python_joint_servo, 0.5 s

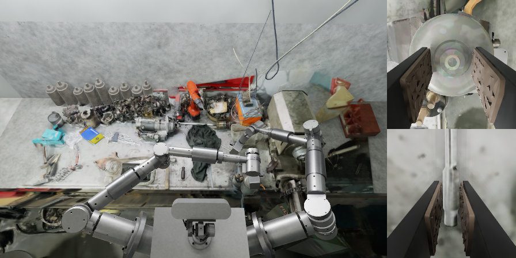R joints -22 66 -1 -59 102 43 -20, 573 -246 17, 10 18 -98, 84 -55 -1, 13. L joints -20 122 -28 -49 -86 78 -7, 261 -272 296, 0 -21 -98, -100 0 0, 32. Camera -159 18 1373, 56 0 -83, 0 -100 0
right.servo_j([-0.387, 1.156, -0.009, -1.022, 1.777, 0.754, -0.343])
right.gripper.move(0.013)
left.servo_j([-0.345, 2.133, -0.497, -0.848, -1.509, 1.361, -0.127])
left.gripper.move(0.032)

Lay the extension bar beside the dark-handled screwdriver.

right.servo_j([-0.392, 1.144, -0.002, -1.026, 1.794, 0.771, -0.372])
right.gripper.move(0.000)
left.servo_j([-0.381, 2.113, -0.530, -0.857, -1.527, 1.395, -0.132])
